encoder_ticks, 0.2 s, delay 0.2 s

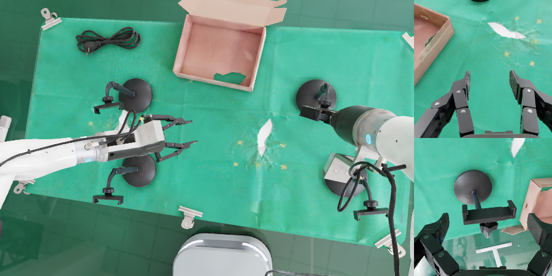R joints 125 -57 -94 30 -77 -80 -82, 558 -328 217, 24 13 -96, 19 97 18, 98. L joints -106 65 124 -37 4 52 13, 523 2 134, 20 -72 -66, -97 -26 0, 51. Camera 454 -192 969, 6 18 -98, 2 -98 -18
3465,1399,978,2384,1166,1140,1116,98,841,2787,3463,1628,2092,2642,2194,51

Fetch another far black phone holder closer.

3430,1385,981,2366,1167,1172,1107,76,841,2787,3463,1628,2092,2642,2194,50
